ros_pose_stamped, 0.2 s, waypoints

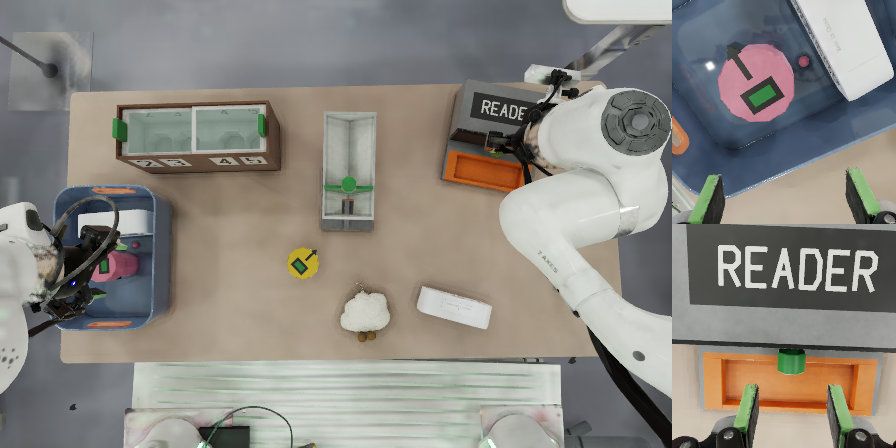R 655 -326 108, 20 -4 -98, -17 -99 0, 44. L 439 402 165, 0 0 -100, 91 -40 0, 78. Camera 457 -1 845, 8 1 -100, -2 -100 -1
right_pose: {position: {x: 0.6549, y: -0.3261, z: 0.1079}, orientation: {x: 0.991, y: -0.084, z: 0.101, w: 0.011}}
right_gripper: {position: 0.0444}
left_pose: {position: {x: 0.4389, y: 0.4022, z: 0.1649}, orientation: {x: 0.838, y: 0.546, z: 0.000, w: 0.001}}
left_gripper: {position: 0.0778}

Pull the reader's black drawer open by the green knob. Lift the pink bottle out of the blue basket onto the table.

right_pose: {position: {x: 0.6678, y: -0.3279, z: 0.0895}, orientation: {x: 0.989, y: -0.103, z: 0.104, w: 0.008}}
right_gripper: {position: 0.0449}
left_pose: {position: {x: 0.4378, y: 0.4564, z: 0.1441}, orientation: {x: 0.845, y: 0.534, z: -0.004, w: 0.000}}
left_gripper: {position: 0.0782}
